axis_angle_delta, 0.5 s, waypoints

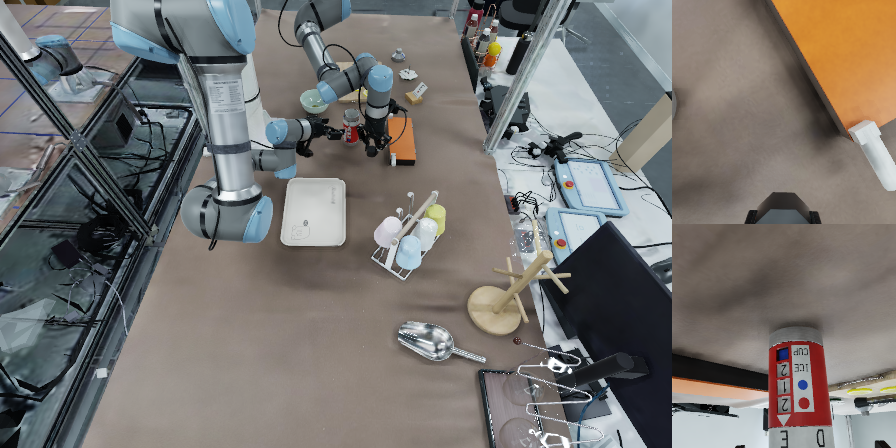R 353 -52 127, 61 67 -42, -73 68 0, 87. L 495 -135 89, 0 0 -100, 85 -52 0, 38. Camera 413 -1138 1000, -3 58 -81, 100 6 0

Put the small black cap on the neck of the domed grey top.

right position: 0.0 0.0 0.0; gripper: 8.7
left position: 12.7 22.0 3.6; rotation: 0.93 0.07 -0.35 3.0; gripper: 0.0
